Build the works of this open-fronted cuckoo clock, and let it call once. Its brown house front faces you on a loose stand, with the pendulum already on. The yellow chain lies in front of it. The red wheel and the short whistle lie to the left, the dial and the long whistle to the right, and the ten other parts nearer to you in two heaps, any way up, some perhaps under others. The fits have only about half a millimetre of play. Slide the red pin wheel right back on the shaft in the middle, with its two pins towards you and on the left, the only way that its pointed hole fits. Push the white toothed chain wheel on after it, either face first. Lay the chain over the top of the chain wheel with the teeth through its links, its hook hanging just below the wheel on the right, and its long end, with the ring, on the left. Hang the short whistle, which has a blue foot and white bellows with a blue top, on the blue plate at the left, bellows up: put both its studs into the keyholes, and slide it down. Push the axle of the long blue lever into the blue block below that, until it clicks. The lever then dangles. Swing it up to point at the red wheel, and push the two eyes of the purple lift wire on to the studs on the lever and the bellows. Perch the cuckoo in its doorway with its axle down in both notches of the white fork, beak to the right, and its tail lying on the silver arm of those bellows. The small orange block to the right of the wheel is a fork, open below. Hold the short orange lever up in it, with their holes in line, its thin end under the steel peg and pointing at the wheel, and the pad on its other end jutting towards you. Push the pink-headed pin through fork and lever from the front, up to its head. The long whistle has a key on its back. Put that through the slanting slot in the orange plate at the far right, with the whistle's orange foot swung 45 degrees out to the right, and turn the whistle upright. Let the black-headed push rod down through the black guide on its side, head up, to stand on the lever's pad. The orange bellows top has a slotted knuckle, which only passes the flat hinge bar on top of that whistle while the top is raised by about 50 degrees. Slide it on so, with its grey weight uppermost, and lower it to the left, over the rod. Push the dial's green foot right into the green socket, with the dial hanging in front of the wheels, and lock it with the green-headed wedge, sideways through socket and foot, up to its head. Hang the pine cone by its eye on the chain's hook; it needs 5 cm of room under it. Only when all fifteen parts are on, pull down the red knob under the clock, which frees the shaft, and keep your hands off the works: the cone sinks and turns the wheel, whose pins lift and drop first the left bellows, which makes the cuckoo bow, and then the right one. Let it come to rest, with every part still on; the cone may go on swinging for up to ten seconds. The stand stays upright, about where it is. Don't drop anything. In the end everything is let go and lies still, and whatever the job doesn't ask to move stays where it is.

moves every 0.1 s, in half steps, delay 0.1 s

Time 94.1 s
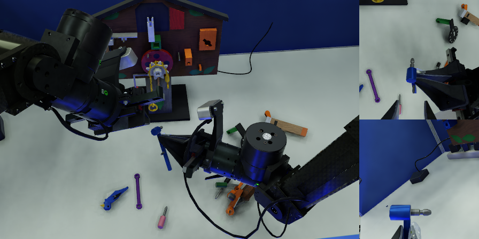C548 R495617346408500540535550579005 L487602342547579539588454488022

R500492498 L498498496
R500496498 L498498496
hold
hold
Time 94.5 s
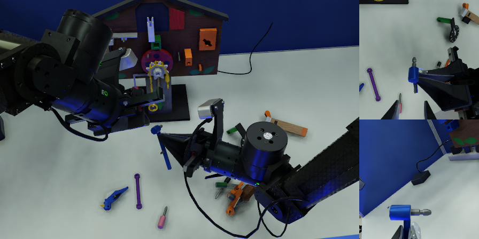C548 R495616346408499540534550579005 L487602341546579539588454488022

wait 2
L504506504
L507512507
L513524513500500498500
L516532518
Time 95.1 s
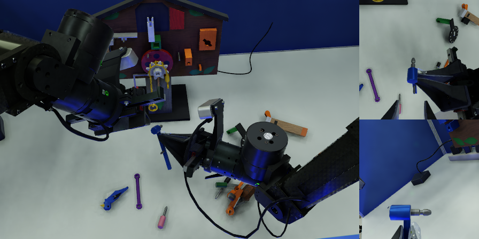C548 R495616346408499540534550579005 L488603342547579539588454488022

L515528516
L513522513
L513520511
L511522509
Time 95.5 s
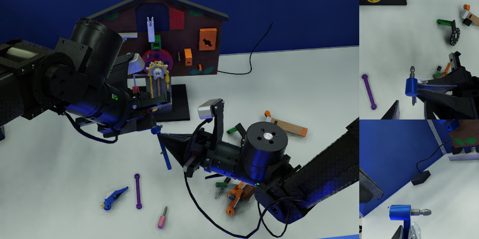C548 R495616346408499540534550579005 L490607344547579539588454488022

L507518507
L507516509
L509518509
L507516507
